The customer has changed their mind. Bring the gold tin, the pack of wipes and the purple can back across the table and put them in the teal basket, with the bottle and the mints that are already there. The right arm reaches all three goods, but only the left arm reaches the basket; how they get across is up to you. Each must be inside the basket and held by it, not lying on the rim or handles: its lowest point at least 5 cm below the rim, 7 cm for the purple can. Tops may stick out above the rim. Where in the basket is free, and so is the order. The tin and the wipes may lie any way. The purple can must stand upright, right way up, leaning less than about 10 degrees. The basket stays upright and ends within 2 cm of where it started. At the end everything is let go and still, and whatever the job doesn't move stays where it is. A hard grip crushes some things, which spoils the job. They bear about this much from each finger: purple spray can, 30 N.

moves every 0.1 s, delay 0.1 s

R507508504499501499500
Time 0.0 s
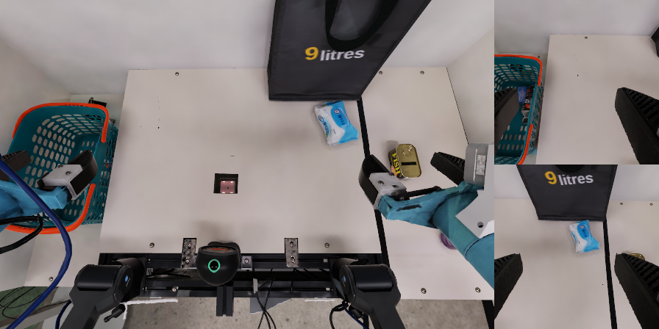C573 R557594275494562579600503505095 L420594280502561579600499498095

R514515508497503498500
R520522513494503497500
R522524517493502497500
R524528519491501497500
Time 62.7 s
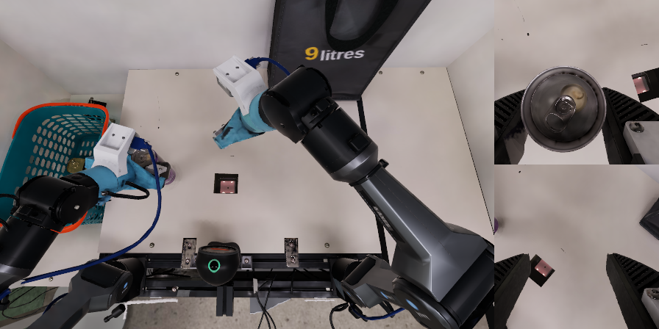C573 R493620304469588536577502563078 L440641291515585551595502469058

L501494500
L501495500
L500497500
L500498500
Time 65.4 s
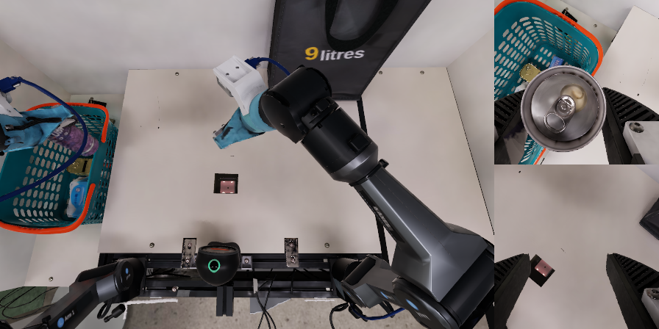C573 R493620304469588536577502563078 L387625307472584547586499551058

L454500512499486501490
L454500511499487501490
L454500511498487501490
L454501511498487501490
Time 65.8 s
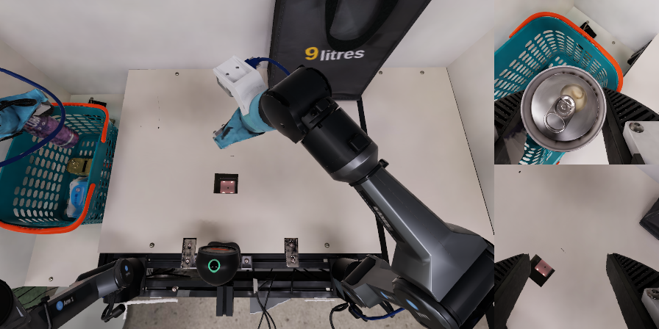C573 R493620304469588536577502563078 L371623312465584542576499565058

L454503511498488501490
L456509510498489501490
L457514510498490501490
L462524510499491501490
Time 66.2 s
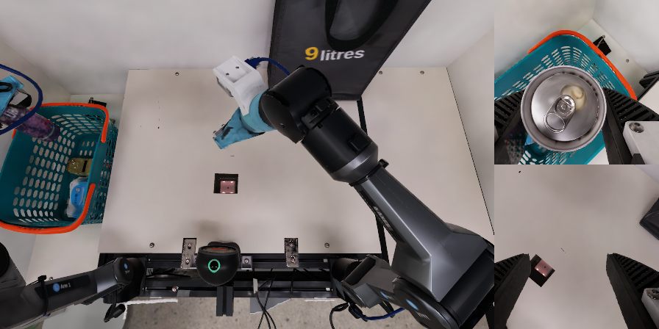C573 R493620304469588536577502563078 L359624316461584538569499573058

L467530511499493501490
L474536511500495502490
L480540511500497502490
L485543509
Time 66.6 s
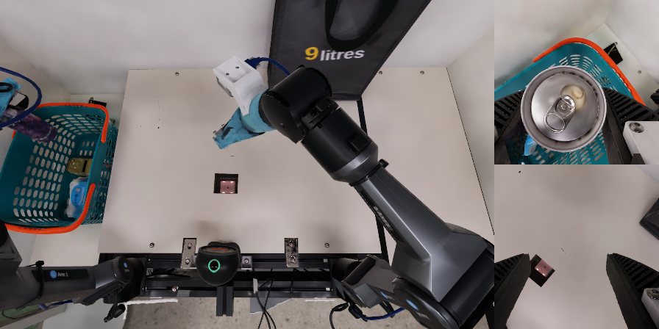C573 R493620304469588536577502563078 L349635320458584534563500578058

L487546508
L488547507
L489547507
L489546506
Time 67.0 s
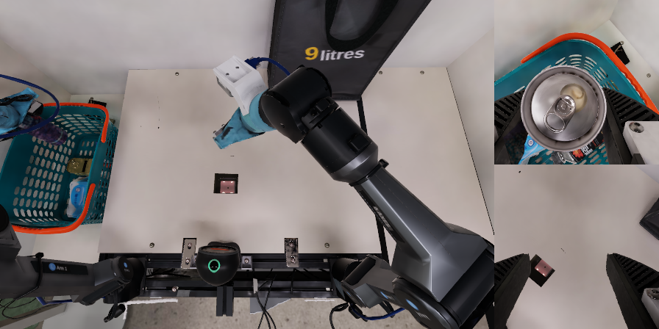C573 R493620304469588536577502563078 L347647322458584534562500578058

L490546506
L491546505
L492546505
L493545503
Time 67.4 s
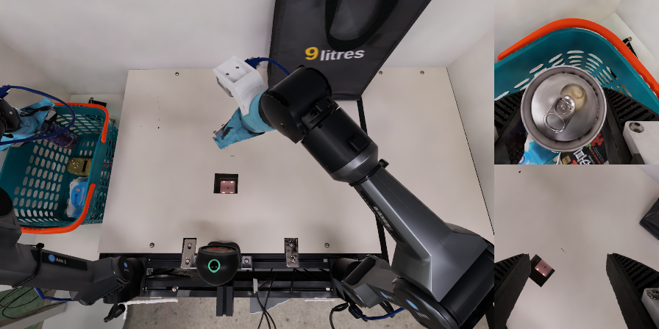C573 R493620304469588536577502563078 L345661324457584533562500579058

L495541502
L496533500
L497527499
L497523499
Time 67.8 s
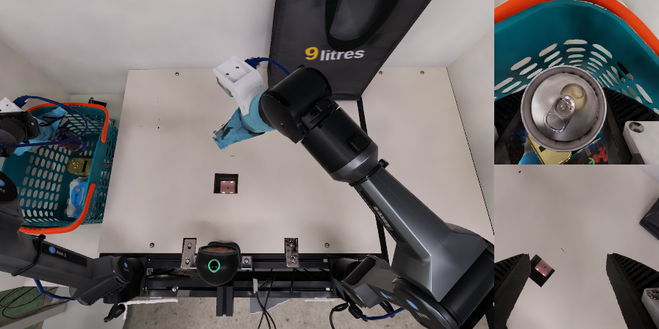C573 R493620304469588536577502563078 L344673325457584533562501579058

L498520499
L498518499
L499517498
L499516497
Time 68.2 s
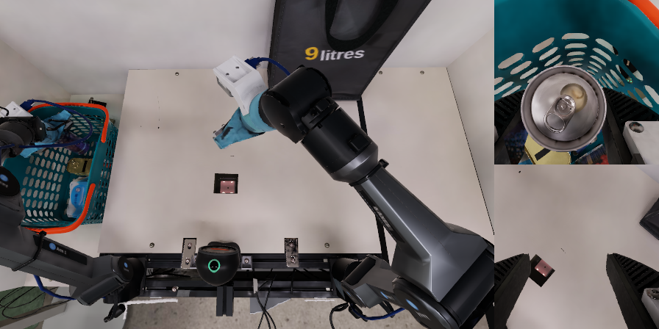C573 R493620304469588536577502563078 L343677326456584534561500579058

L500515497
L500515497
L500514497
L500511497
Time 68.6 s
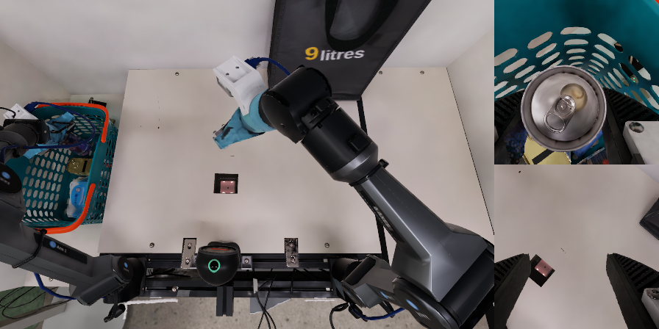C573 R493620304469588536577502563078 L343680326456583534561500579058

L500509496
L500507496
L500507497
L500507496
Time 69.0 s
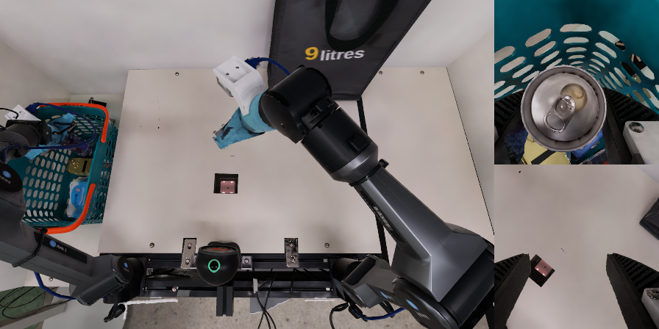C573 R493620304469588536577502563078 L343681326456583534561500579058

L500507496
L500505497
L500503498
hold
